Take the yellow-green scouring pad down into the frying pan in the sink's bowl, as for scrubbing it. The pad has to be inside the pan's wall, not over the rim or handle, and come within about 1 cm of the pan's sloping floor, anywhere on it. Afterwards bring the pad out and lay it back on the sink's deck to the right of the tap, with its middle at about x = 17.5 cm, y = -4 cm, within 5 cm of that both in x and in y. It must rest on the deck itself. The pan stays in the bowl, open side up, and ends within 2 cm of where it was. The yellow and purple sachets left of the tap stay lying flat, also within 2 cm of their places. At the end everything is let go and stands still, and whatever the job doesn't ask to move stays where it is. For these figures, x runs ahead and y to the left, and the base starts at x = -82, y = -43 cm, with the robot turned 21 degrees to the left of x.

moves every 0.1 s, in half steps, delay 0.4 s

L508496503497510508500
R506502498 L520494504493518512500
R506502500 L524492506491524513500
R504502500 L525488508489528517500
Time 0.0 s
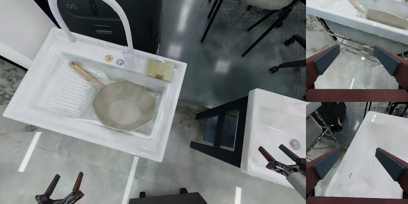C577 R620626236493570571600501508079e639580093 L426630211493567574600499510078e432581064 E500541

R506502498 L525490508489528517500
R506502498 L525488510491526517500
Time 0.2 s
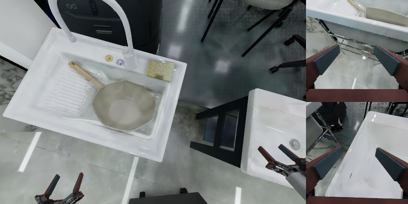C577 R620626236493570571600502508079e639580093 L427630211495569572600505503078e429581065 E500541

L523490508491526519500
L527490508491528517500
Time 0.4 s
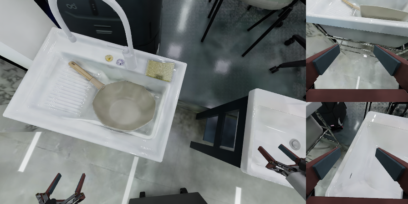C577 R620626236493570571600502508079e639580093 L430629211497572570599512491078e423580068 E500541

L523490508491528517500
L523490508491526517500
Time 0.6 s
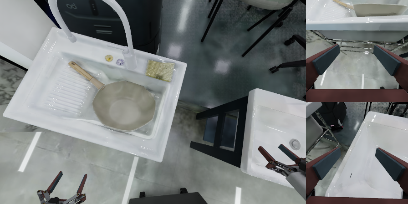C577 R620626236493570571600501508079e639580093 L432628212499574567596519481078e418578072 E500541

L525492510491526517500
L525492510489528517500
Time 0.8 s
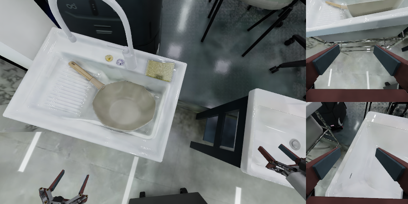C577 R620626236493570571600501508079e639580093 L435627213501577564592525469078e413576076 E500541

L523492508489528517500
L523490510491526519500
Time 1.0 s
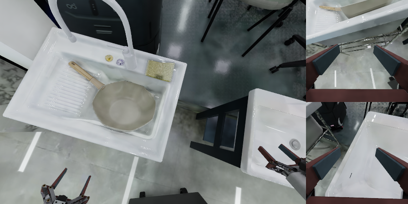C577 R620626236493570571600501508079e639580093 L437625213502579561586530459078e409574081 E500541

L523494508491526517500
L523494508491524515500
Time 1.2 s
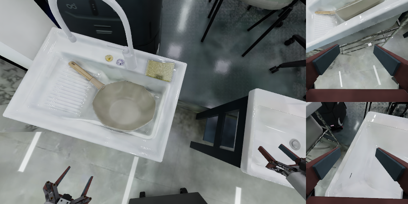C577 R620626237493570571600501508079e639580093 L440625214503582558578534448078e406572086 E500541

L515496507495514510500
L515496507495514508500
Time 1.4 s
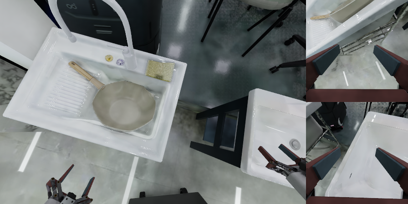C577 R620626237493570571600501508079e639580093 L442624214502584554569538439078e404569091 E500541

L518498503493518512500
L516496505493516512500
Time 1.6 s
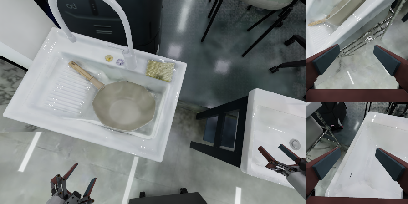C577 R620626237493570571600501508079e639580093 L444623215502586551560540431078e403567096 E500541

L518498505493514510500
L516498505495514510500
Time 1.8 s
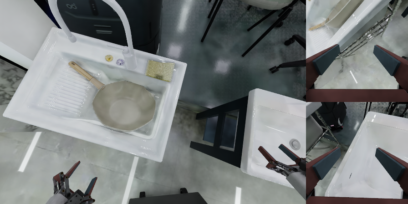C577 R620626237493570571600501508079e639580093 L445624215502587549555540427078e403565099 E500541

L514498505495514510500
L514498505495512508500
